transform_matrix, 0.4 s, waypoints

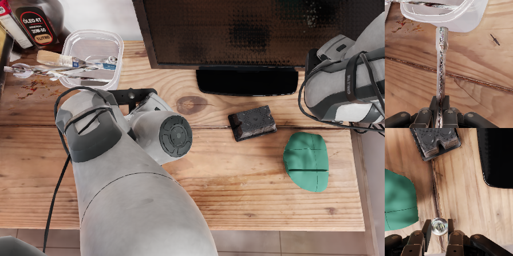R 460 -386 115, -1 -1 -100, 99 -13 0, 24. L 403 152 95, 28 52 -81, 27 -85 -46, 11. Camera 153 -60 884, 31 1 -95, 1 -100 0
right matrix: 0.133 0.991 -0.005 0.460 0.991 -0.133 -0.006 -0.386 -0.006 -0.004 -1.000 0.115; gripper: 0.024
left matrix: 0.922 0.269 0.279 0.403 0.089 -0.847 0.523 0.152 0.377 -0.458 -0.805 0.095; gripper: 0.011

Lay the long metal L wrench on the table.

right matrix: 0.143 0.990 0.001 0.460 0.990 -0.143 -0.001 -0.386 -0.001 0.001 -1.000 0.115; gripper: 0.000
left matrix: 0.966 -0.017 0.259 0.399 -0.158 -0.828 0.538 0.130 0.205 -0.560 -0.803 0.061; gripper: 0.000
